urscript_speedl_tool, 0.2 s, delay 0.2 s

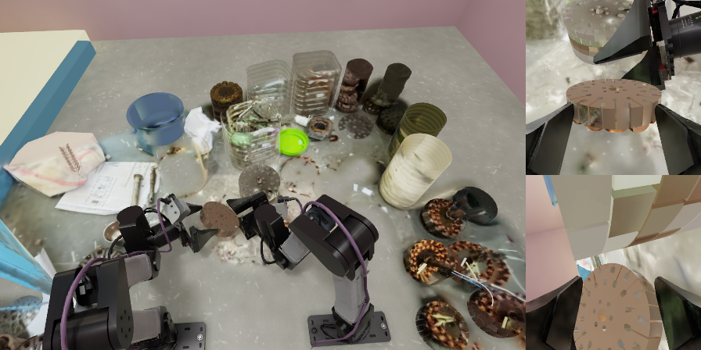R -82 794 417, -50 37 79, 23 93 -30, 75. L -158 740 361, 80 14 58, 59 0 -81, 85. Camera 837, 0 82 57, 100 0 0

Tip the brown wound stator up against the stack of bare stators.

speedl(in_tool([0.000, 0.006, -0.024, 0.02, 0.01, 0.00]), a=5) # right
rq_move(35) # right
speedl(in_tool([0.003, -0.007, 0.021, 0.04, -0.06, -0.07]), a=5) # left
rq_move(19) # left
